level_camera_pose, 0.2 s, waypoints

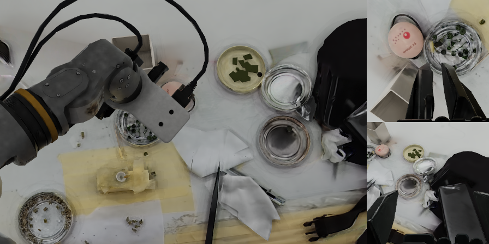R 279 523 107, -43 57 70, 86 3 50, 82. L -57 648 208, 19 98 8, -63 18 -75, 11. Camera 711, 0 96 27, 100 0 0
R570631277457557570586503550082 L486662302519598508437518425011

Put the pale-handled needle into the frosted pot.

L485664303520598507437518425010
